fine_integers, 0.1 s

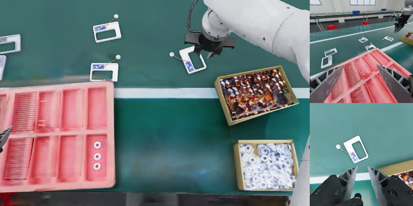R 513 -166 93, 0 0 -100, -9 -100 0, 25. L 262 386 196, 75 -35 -56, -41 -91 1, 83. Camera 119 -15 831, 30 0 -95, 1 -100 0
51327,-16635,9345,31376,-1453,11,2518,26233,38576,19590,25508,-5494,13498,8260

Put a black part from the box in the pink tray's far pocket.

48530,-23100,9502,30911,-5503,0,2398,26233,38576,19590,25508,-5494,13498,8260
